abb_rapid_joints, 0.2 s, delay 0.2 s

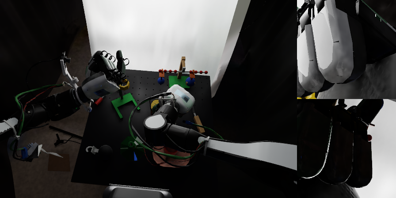R joints -15 -90 62 -75 -91 61, 495 -53 86, 52 51 -68, -70 71 -1, 34, tips 38 102 70, 40 43 76, 24 75 5, 40 72 -8, 55 71 -20. L joints 35 -63 81 38 -70 121, 561 130 270, 98 -17 -13, -13 -95 30, 49, tips 17 -109 82, 17 -35 85, 14 -73 18, 31 -74 7, 48 -74 -3. Camera 138 -16 740, 51 3 -86, 7 -100 1
T_ROB_R: MoveAbsJ [-15.4,-89.6,62.1,-74.8,-90.7,60.8], vmax, fine, tool0;
T_ROB_R: g_MoveTo 33.8;
T_ROB_R: Set_thumb [38.3,101.5,70.5];
T_ROB_R: Set_index [39.6,42.7,75.6];
T_ROB_R: Set_middle [24.1,74.7,5.4];
T_ROB_R: Set_ring [39.9,72.2,-7.8];
T_ROB_R: Set_little [55.2,70.5,-19.6];
T_ROB_L: MoveAbsJ [35.3,-62.9,81.0,37.5,-69.8,121.4], vmax, fine, tool0;
T_ROB_L: g_MoveTo 49.2;
T_ROB_L: Set_thumb [16.7,-109.3,82.2];
T_ROB_L: Set_index [16.7,-34.5,84.8];
T_ROB_L: Set_middle [14.3,-73.2,17.7];
T_ROB_L: Set_ring [30.8,-73.5,7.3];
T_ROB_L: Set_little [47.8,-73.7,-2.9];

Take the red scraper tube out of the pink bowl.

T_ROB_R: MoveAbsJ [-19.2,-77.2,47.3,-78.3,-85.2,55.6], vmax, fine, tool0;
T_ROB_R: g_MoveTo 58.3;
T_ROB_R: Set_thumb [37.9,106.5,71.2];
T_ROB_R: Set_index [39.4,37.7,76.9];
T_ROB_L: g_MoveTo 54.4;
T_ROB_L: Set_thumb [16.9,-108.5,82.1];
T_ROB_L: Set_index [16.8,-35.1,84.7];
